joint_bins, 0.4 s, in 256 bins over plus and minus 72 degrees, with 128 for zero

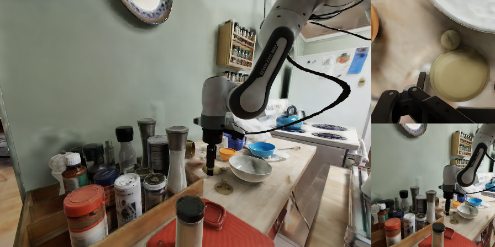R joints 16 24 14 -131 -14 154 5, 448 273 4, -1 0 -100, -58 82 0, 87. Camera 132 689 293, 73 -65 -20, -66 -75 1

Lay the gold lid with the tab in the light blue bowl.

128 128 128 128 128 128 128 138
